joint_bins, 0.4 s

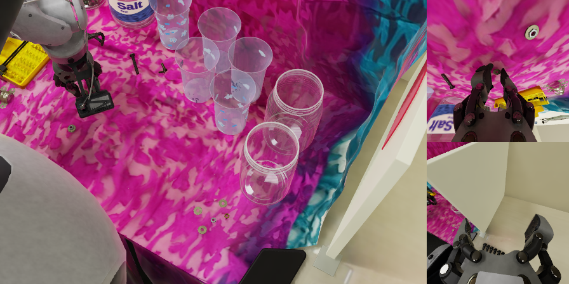R joints -95 -69 149 -119 -13 -47 74, 355 -443 350, 89 37 -27, 38 -92 0, 121. L joints 2 -52 36 -76 87 -45 0, 412 287 12, 0 0 -100, -79 62 0, 14. Camera 28 -253 971, 39 22 -89, 50 -87 0

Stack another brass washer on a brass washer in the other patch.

128 128 128 128 128 128 128 255 108 125 144 107 114 131 118 0
